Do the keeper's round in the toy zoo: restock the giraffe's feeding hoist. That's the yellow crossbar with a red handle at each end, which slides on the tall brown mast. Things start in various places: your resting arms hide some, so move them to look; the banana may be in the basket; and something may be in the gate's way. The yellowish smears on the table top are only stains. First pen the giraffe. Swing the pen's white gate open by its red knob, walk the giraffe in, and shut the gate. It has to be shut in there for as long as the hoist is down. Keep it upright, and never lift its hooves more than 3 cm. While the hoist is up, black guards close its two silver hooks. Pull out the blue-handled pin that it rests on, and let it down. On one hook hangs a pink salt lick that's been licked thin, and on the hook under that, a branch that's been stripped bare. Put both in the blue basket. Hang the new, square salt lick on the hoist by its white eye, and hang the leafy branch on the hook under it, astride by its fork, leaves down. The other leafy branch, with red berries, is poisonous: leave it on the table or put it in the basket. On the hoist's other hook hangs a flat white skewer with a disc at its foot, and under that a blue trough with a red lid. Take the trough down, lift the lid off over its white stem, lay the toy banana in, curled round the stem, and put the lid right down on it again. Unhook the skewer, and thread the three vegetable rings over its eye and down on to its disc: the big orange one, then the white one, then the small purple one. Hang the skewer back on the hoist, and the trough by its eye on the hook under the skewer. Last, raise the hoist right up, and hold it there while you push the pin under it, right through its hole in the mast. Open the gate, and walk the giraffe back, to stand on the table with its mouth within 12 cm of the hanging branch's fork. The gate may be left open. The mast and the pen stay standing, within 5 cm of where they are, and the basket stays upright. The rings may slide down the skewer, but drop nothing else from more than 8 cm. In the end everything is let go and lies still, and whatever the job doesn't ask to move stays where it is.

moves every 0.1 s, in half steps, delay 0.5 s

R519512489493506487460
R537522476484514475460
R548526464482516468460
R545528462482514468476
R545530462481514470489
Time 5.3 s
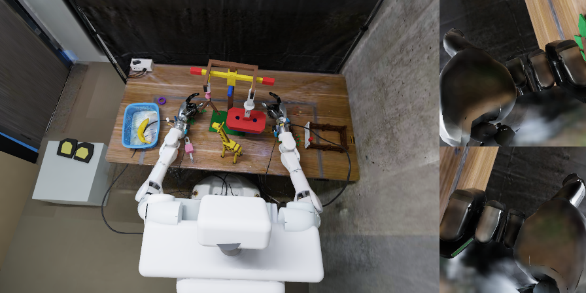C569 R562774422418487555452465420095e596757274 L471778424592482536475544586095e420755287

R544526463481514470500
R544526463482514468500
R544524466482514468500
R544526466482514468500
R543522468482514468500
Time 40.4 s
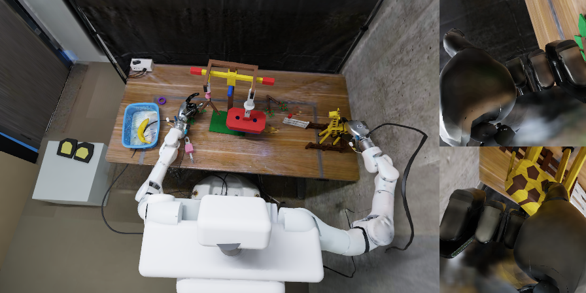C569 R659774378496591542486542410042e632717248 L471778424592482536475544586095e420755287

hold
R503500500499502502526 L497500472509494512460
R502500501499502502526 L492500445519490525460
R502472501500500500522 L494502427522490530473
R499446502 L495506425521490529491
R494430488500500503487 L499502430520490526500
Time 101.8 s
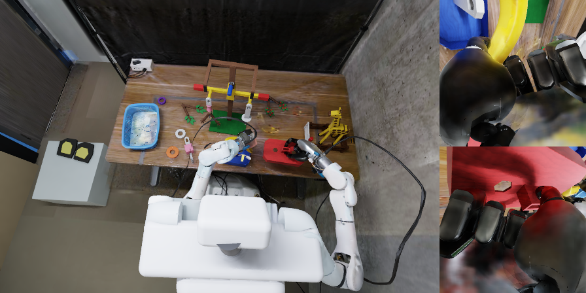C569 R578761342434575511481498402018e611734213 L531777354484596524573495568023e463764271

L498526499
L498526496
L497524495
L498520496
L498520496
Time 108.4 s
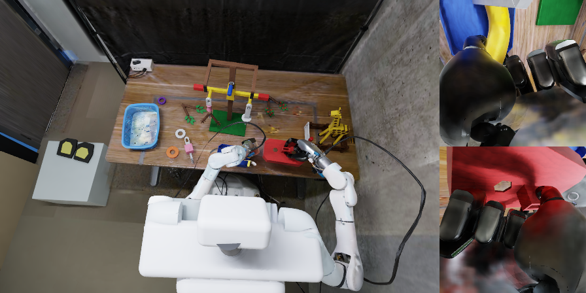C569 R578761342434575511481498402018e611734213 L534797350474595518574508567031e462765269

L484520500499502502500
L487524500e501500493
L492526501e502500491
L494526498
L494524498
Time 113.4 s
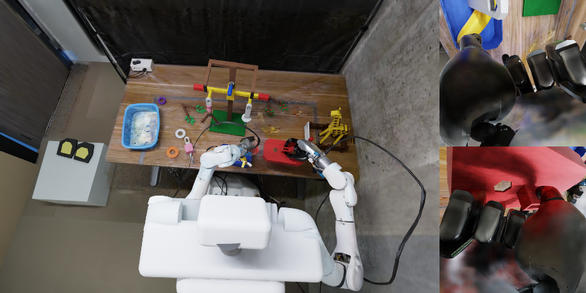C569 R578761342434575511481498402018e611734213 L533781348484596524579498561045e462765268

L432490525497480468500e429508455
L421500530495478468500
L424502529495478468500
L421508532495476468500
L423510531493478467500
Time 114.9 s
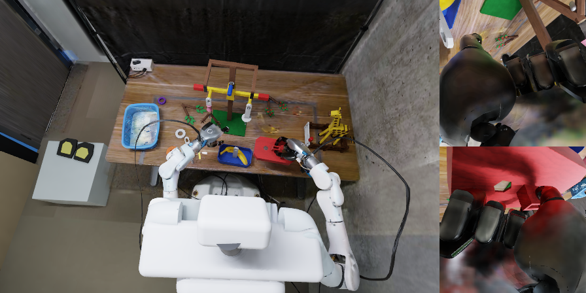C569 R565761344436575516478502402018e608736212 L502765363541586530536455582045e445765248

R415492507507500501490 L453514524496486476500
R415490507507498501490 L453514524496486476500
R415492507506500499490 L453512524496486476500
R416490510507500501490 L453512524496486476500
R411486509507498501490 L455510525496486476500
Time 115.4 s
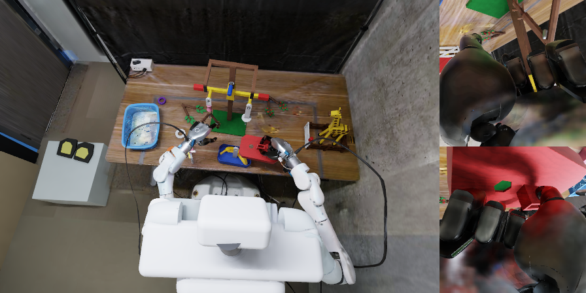C569 R547761347437575520475505403018e608740215 L492766369554578533516452586045e445764244

R430502509 L447510532497484472500
R441514507506498502490 L439512536496480466500
R471536505 L432514538494478465500
R489550501 L433512537494480465500e494502511
R500534500 L459508524498488480500e485502506
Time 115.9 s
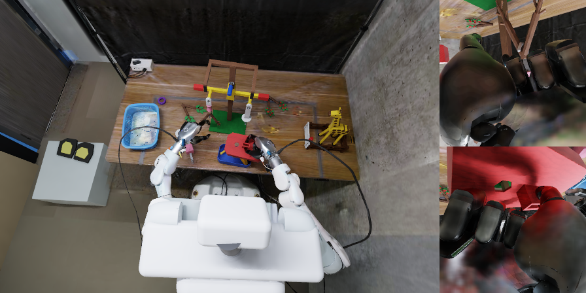C569 R528761349438575524473509404018e607746225 L482768374565566538497453588045e447764244

R501516498 L467512520498490483500
L467506520499490479500
L462508523497488478500
L473506515497492488500
L480504512497494490500
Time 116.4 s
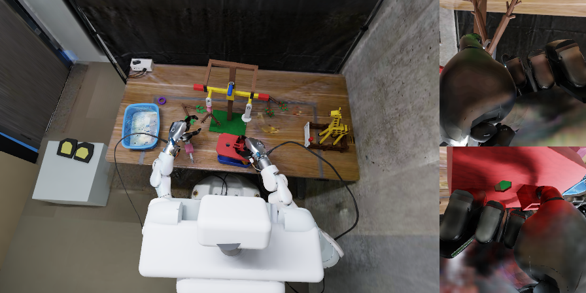C569 R519767350438574526474512404018e605750230 L468769382574547547470460587045e448765246

L479502511499494489500e490500503
L477504513499492489500e489500501
L484504510499494492500
Re491504495 L489506507499496492500
Re491504495 L487504507499496492500
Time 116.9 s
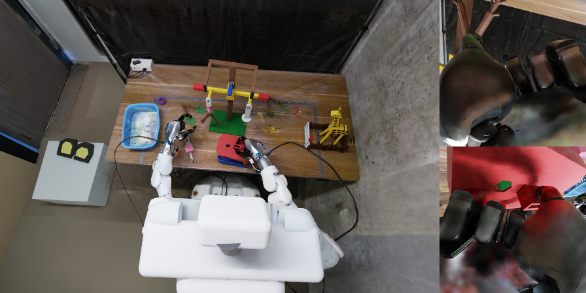C569 R519769350438574526473511404018e605750229 L461770386577537552459466585045e448765248

L485502509499496492500
R503504500 L485502509499496494500
R503504500 L488502506
L493500502
L494500501
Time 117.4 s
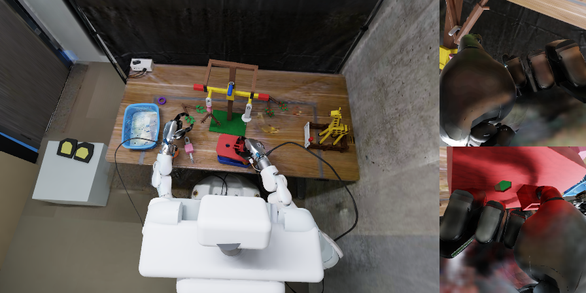C569 R519768350437573526474511404018e604750229 L457770389577531556452471583045e448765249

L496500502
L496500502
L496500502
L496500502
L496500502
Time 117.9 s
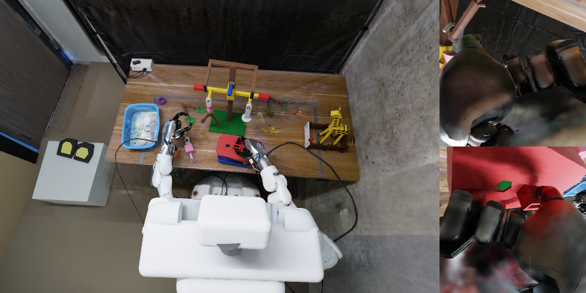C569 R519769350437574526474511404018e604750229 L456771390577529557450473582045e448765250

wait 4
R497504500500496497490
R497510500500492497490
R499516502500492500490
R503518502
R504520501
R500516500
R500510503
R500506503
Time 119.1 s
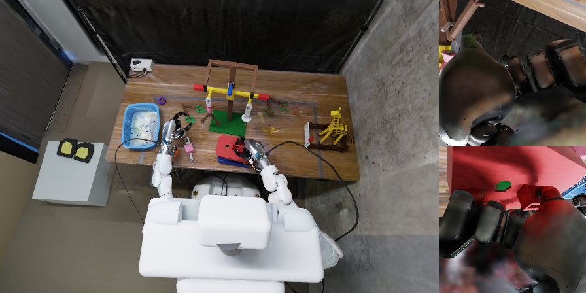C569 R518770350437574524477511403018e604750229 L455771390577529557449473582045e448765250

R501506506
R502506507
R502506507
R502508507
R501502506
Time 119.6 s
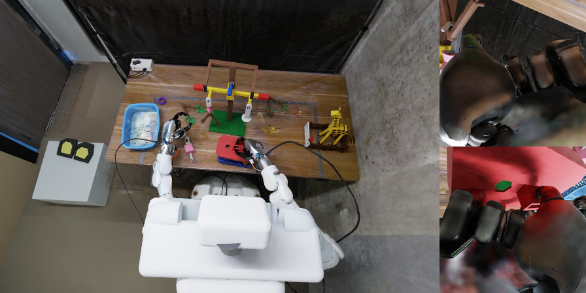C569 R519772350437574524478512403018e605749229 L455771390577529557449473582046e448765250

R498504503
R497506500
R498506499
R498504499
R500504497
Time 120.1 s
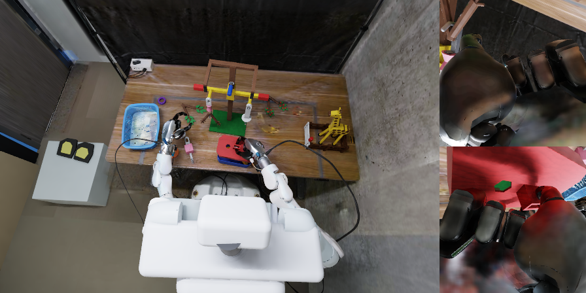C569 R520774351437574523478511403018e605750230 L455771390577529557449473582046e448765250

R500504497
R498504499
hold
hold
R498508499496500499490
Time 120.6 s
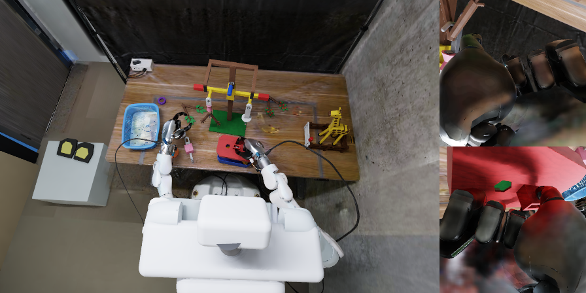C569 R519774352437574523478512403018e605750230 L455771390577529557449473582046e448765250

R498516499492500501490
R499518502490500503490
R499520502490500503490
R500520503490500503490
R498520503488500503490
R498530503492500501490
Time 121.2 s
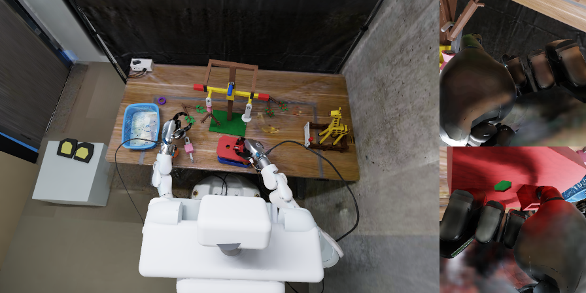C569 R520776351437575522478509403018e605750230 L455771390577529557449473582046e448765250

R498536503
R499548502
R500550500
R500538497
R498528496
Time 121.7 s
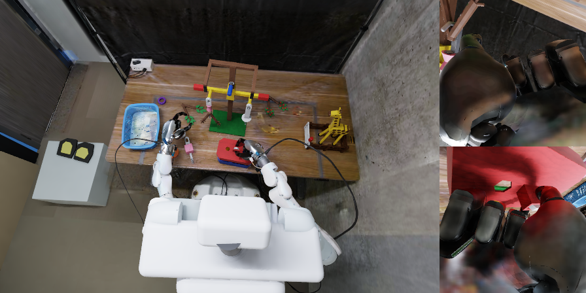C569 R520782351436575515477500403018e604751232 L455771390577529557449473582046e448765250

R498524496
R498526496
R497522498
R497512498
R498510499
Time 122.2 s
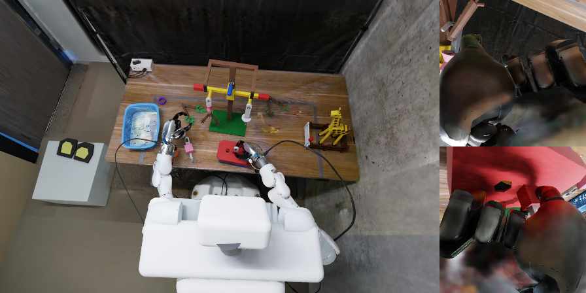C569 R520791352436576515477500403018e603752232 L455771390577529557449473582046e448765250

R498512499
R498516499
R497514498
R497508500
R498506499
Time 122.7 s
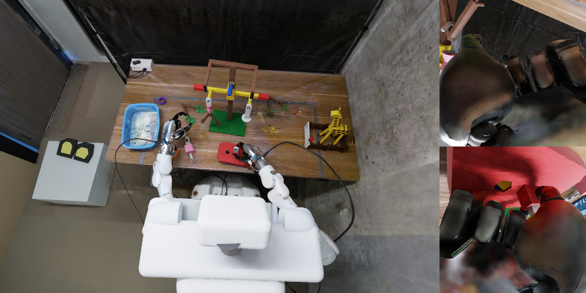C569 R520796352436576515477500403018e602752232 L455771390577529557449473582046e448765250

R498504499
R500504497
R500504497
R498504499
R498504499
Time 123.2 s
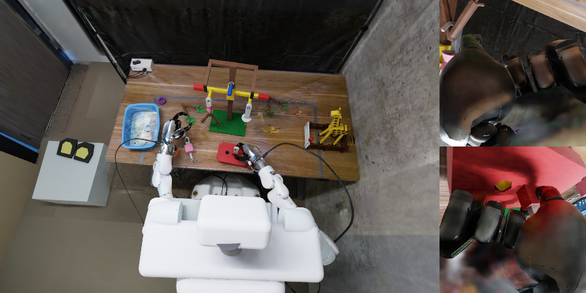C569 R519798352436575515478500403018e602752232 L455771390577529557449473582046e448765250

R500504497
R500504497
R500504497
R498504499
R498504499
R500504497
R500504497499500502524 L529508502500500500488
R501504498499500502524 L558518504500500500488
R501504498497500500518 L552514502500502497495
R518480496 L554514502e504500495
R533458493 L562518505e502498494
R529466495 L558520500
R537472501502502507507 L528510497
R549466505503502515507 L505504497
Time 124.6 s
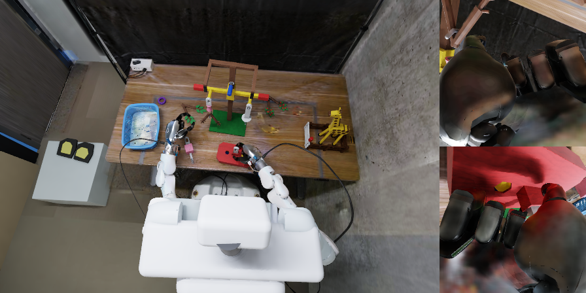C569 R519799352435575514478499403034e602752231 L461773391576529558449473582035e451765250

R557470512504502511500 L502504497
R558478520503502515500 L502502497e482500494
R558476530506502525500 L504502498e481500492
R560482534506506522500 L507504495
R555482540504506524500 L507502498
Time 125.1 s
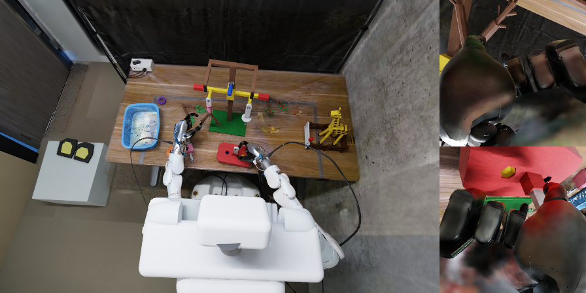C569 R525790351432572515478499402040e605749229 L470775392577528557449473582035e452765249

R547474547507504531500 L504500498
R544478545507504523500 L504500498
R540476549507504523500 L504500498
R535468556508504529500
R532474553507504523500
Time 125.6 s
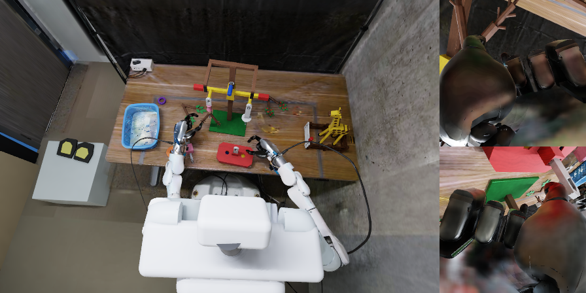C569 R537783357420557518477499403041e607747227 L470775392577528557449473582035e450765249

R527474554507502523500
R527468559509502530500
R525472555509504525500
R522472556507502523500
R521468554507502526500 Le490500497
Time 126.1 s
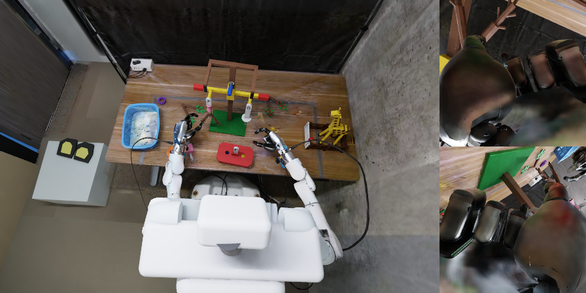C569 R547777367410536523475499403041e605751234 L470775392577528557449473582035e450765249

R524470554506502525500 Le490500497
R511480534505502514500
R509482527504502511500
R509482525505500514500
R512486527505500514500
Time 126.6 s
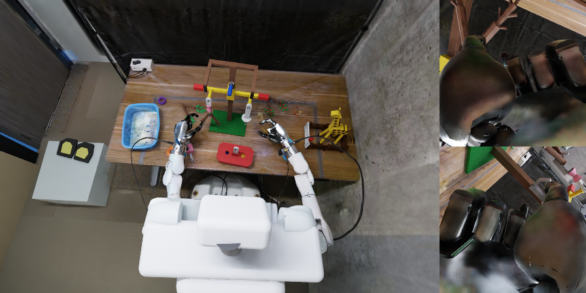C569 R553771379404514526474499404041e600757246 L470775391577528557449473582035e450765249

R510486523504500511500
R508488519504502508500
R505488517502502507500
R505490514502500507500
R505488514502500507500
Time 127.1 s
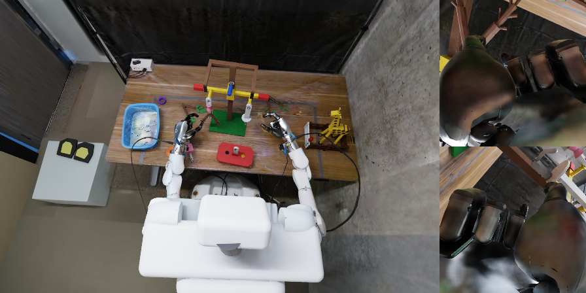C569 R556767386404500527473499404041e597759254 L470775391577528557449473582035e448765248

R506490515502500507500
R503492510
R501496506
R499496502
R499496502
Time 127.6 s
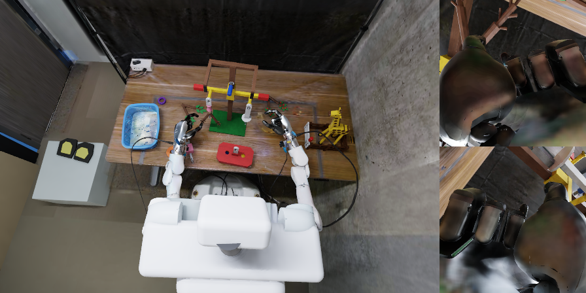C569 R558765390404493528472499404041e594760259 L470775391577528557449473582035e448765248

R499496502
R499496502
R499496502
R499496502
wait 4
L516506512499502502500
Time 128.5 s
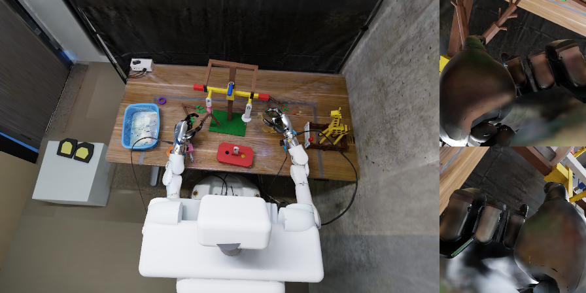C569 R559764392405490528472499404041e593761261 L470775391577528557449473582035e449765249

L532512525497504500500
L536512528
L533510526497504498500
L527508521
L522506517
L513502510500500500465
L506500505500500500465
L503500502500500500493
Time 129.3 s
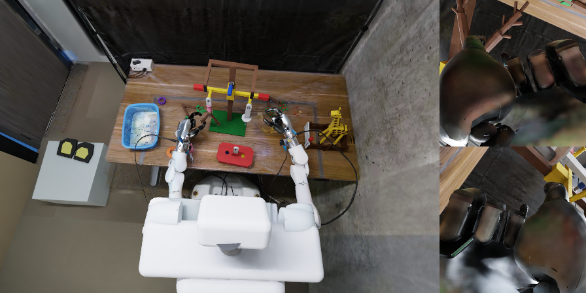C569 R559764392405490528472499404041e593761262 L475778395578529555451474583035e449766252

L502502501500500500494
L502502501500500500494
L502502501500500500494
L502490501
L502478501
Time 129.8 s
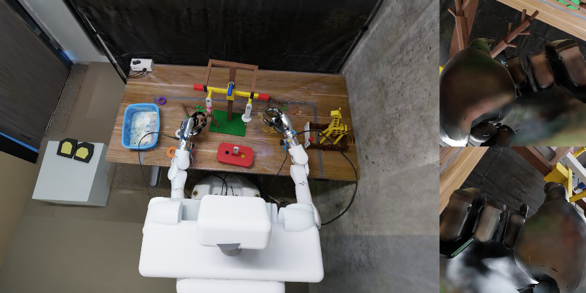C569 R559764392405490528472499404041e593761262 L478778397579529555451475584010e451766255

L501470498
L499470494
L496482476e489496471
L493492464e487496462
L495504461
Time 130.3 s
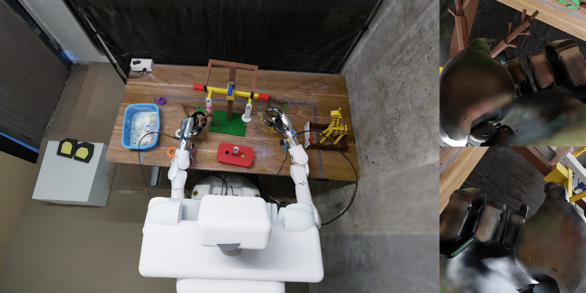C569 R559764392405490528472499404041e593761262 L478777398578529555451475584010e451766254

L498504476
L498500480
L496498482
L496498482
L495500483
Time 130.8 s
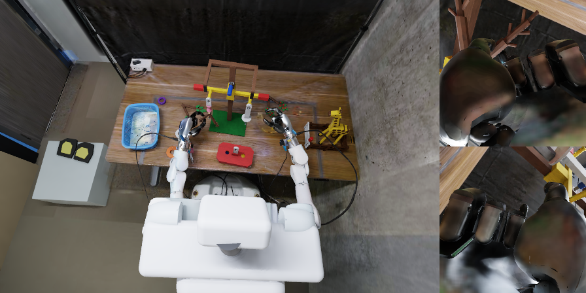C569 R559764392405490528472499404041e593761262 L477772393578529555451475583010e450765249

L495498483
L495498483
L495498483
L496500489
L497500495
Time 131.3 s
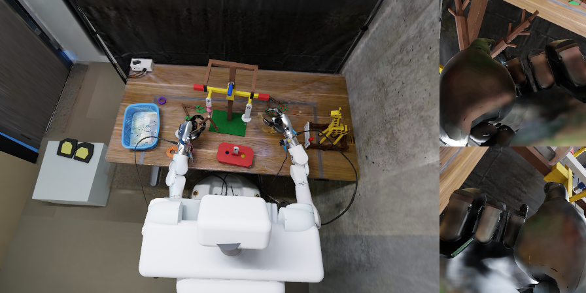C569 R559764392405490528472499404041e593761262 L477773389579529554451475584010e450764245

hold
hold
hold
L469498501491500508494
L439500503482502516494
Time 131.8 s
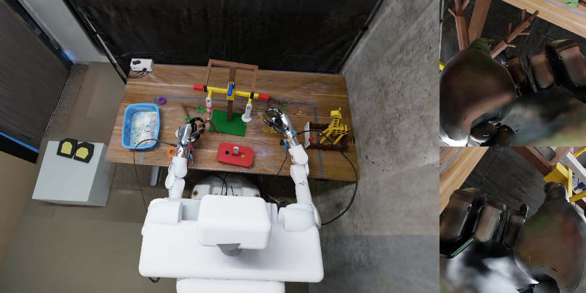C569 R559764392405490528472499404041e593761262 L476773385579529554451475584010e449764241

L425496505481500518494
L424496506481500518494
L425496505480502520494
L427494506482502519494
L424488509482502519494
L423492511480502520494
L427488512482500519494
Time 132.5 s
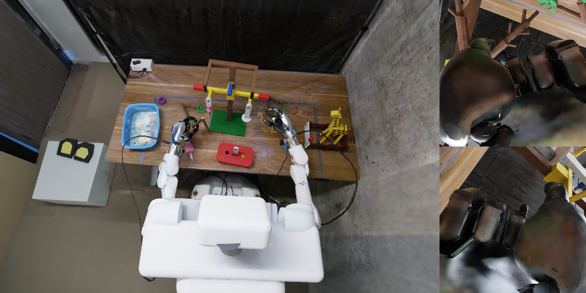C569 R559764392405490528472499404041e593761262 L466773386576543549455481587010e444763241

L429488513482500519494e437488532
L426490513480502520494e429484539
L429492513482502519494
L428490515482502519494
L423496514478502518494
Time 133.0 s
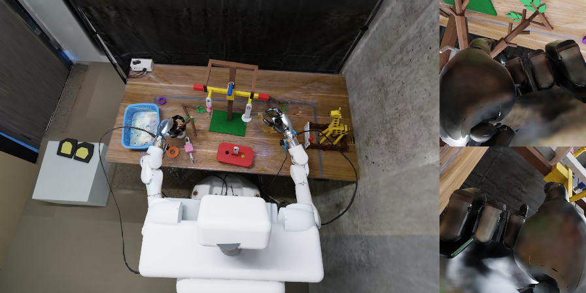C569 R559764392405490528472499404041e593761262 L449774386569563537459492591010e433762245

L428494515481500518494
L428494517482500519494
L426498516480502520494
L429496516481502518494
L429498516481500518494
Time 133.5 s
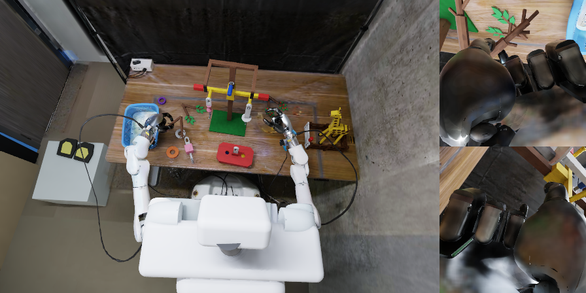C569 R559764392405490528472499404041e593761262 L433774388558578522462503593010e418759253

L425502515480500520494
L433502514481502518494e444444542
L433504514481502518494e444436542
L427512512477502520494
L432512513478502518494
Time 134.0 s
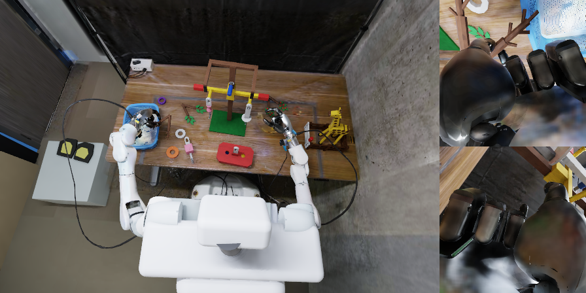C569 R559764392405490528472499404041e593761262 L416774390545589506463513592010e405751265

L433510514481502518494
L429514513478502518494e469432549
L435514512479502517494e471430546
L439530510484502518494
L450550509486502515494
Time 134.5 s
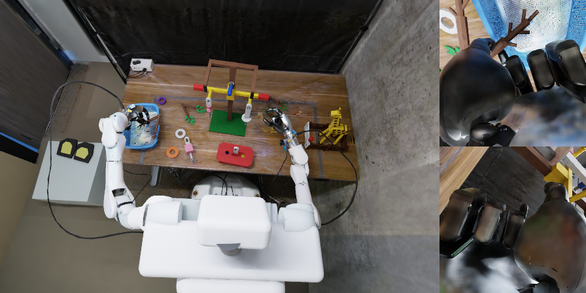C569 R559764392405490528472499404041e593761262 L399776392531594488461524589010e394738276

L471542505489500507494
L489540504
L498544503e499496502
L500552497e498498499
L493546492
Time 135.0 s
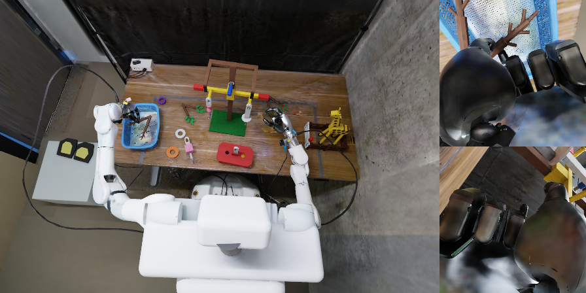C569 R559764392405490528472499404041e593761262 L384782394517595472459532586010e389726286

L494530495
L497524498
L498522499
L500522500
L500520500
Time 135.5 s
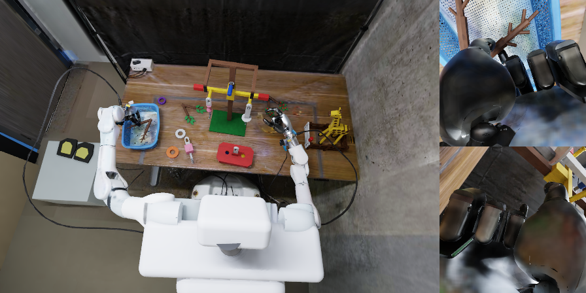C569 R559764392405490528472499404041e593761262 L382793395515594470459534585010e390726289

L498518499
L498516499
L498516499
L500512500
L498508499
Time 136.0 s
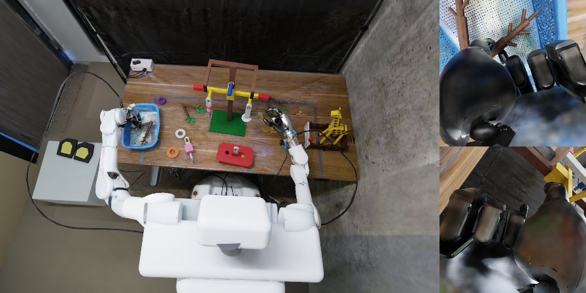C569 R559764392405490528472499404041e593761262 L382798395515594469459534584010e391727289

hold
hold
hold
L499500502500500500528
L499500502500500500528
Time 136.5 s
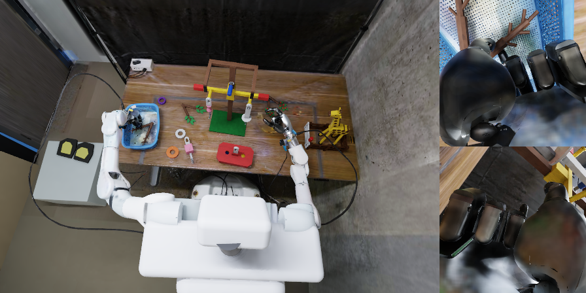C569 R559764392405490528472499404041e593761262 L382801395515594469459534584010e392728290

L500500500500500500518
hold
hold
hold
hold
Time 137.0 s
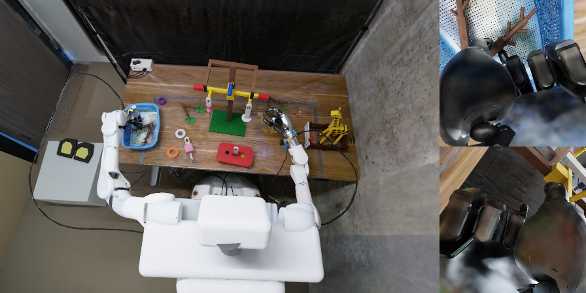C569 R559764392405490528472499404041e593761262 L382802395515594469459534584021e392728290

L500478500
L500456500
L500426503
L502408504503500500500
L525416504510498490513
L544432502515496481513
L558458494514496475507e486500456
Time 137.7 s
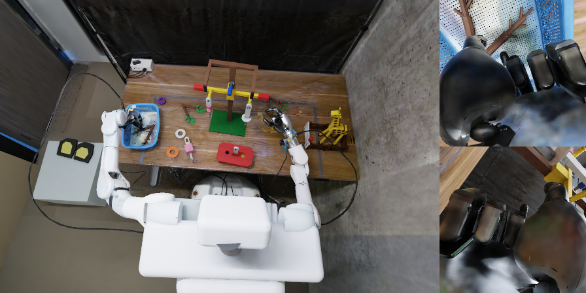C569 R559764392405490528472499404041e593761262 L382800394515594469459535584031e391727289

L563472494517496472500e491508453
L547484491512496481500
L550484491513496480500
L561478494517496475500
L551482494514498478500
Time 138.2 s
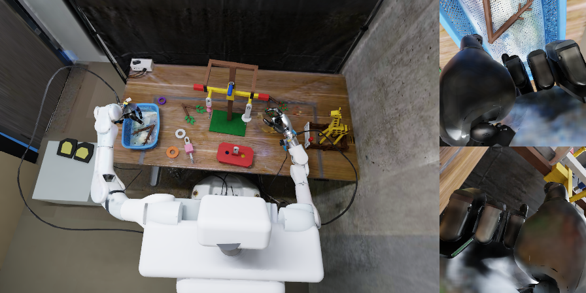C569 R559764392405490528472499404041e593761262 L389781395525594476461533586043e388725285

L551482494513496477500
L561476497515496474500
L554480496513496477500
L554480496513496477500
L561476497517496475500
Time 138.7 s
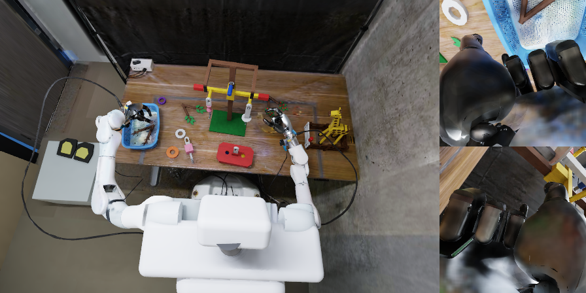C569 R559764392405490528472499404041e593761262 L404775395545589489465529589043e389730276

L555480495514498478500
L553482493513496477500
L561476497515496474500
L555480495513498477500
L555480495514498478500
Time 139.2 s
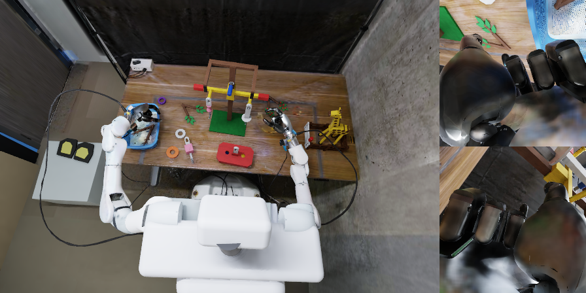C569 R559764392405490528472499404041e593761262 L418770395562579501467524591043e393738269

L562474498517496475500
L556480496513496477500e530524475
L559484496513498477500e531524476
L565482495514498475500
L562486492512498479500
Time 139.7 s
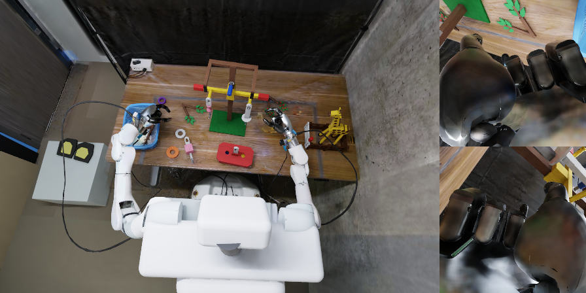C569 R559764392405490528472499404041e593761262 L432765394576564512469519593043e401748262

L561482494513498477500
L566476496515498474500
L562482495513498477500
L562482495513498477500
L559480496514498475500
